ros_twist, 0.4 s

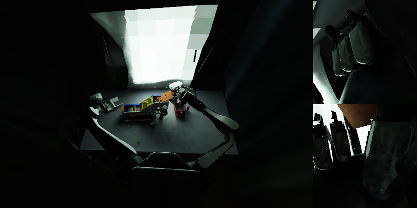R 515 -39 219, -7 42 -90, -98 -19 -1, 69, tips 27 118 76, 29 24 82, 27 73 8, 43 70 -3, 56 69 -17. L 473 500 94, 38 -41 -83, 73 68 0, 34, tips 26 -99 81, 27 -38 83, 22 -72 16, 38 -71 6, 54 -70 -5. Camera -198 31 1221, 54 4 -84, 9 -100 2

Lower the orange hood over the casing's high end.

right_twist: {linear: {x: 0.000, y: 0.005, z: 0.001}, angular: {x: 0.00, y: 0.00, z: 0.00}}
right_gripper: {position: 0.024}
right_thumb: {thumb_x: 0.000, thumb_y: 0.000, thumb_z: 0.000}
right_index: {index_x: 0.000, index_y: 0.000, index_z: 0.000}
right_middle: {middle_x: 0.000, middle_y: 0.000, middle_z: 0.000}
right_ring: {ring_x: 0.000, ring_y: 0.000, ring_z: 0.000}
right_little: {little_x: 0.000, little_y: 0.000, little_z: 0.000}
left_twist: {linear: {x: 0.000, y: 0.000, z: 0.000}, angular: {x: 0.00, y: 0.00, z: 0.00}}
left_gripper: {position: 0.040}
left_thumb: {thumb_x: 0.000, thumb_y: 0.000, thumb_z: 0.000}
left_index: {index_x: 0.000, index_y: 0.000, index_z: 0.000}
left_middle: {middle_x: 0.000, middle_y: 0.000, middle_z: 0.000}
left_ring: {ring_x: 0.000, ring_y: 0.000, ring_z: 0.000}
left_little: {little_x: 0.000, little_y: 0.000, little_z: 0.000}
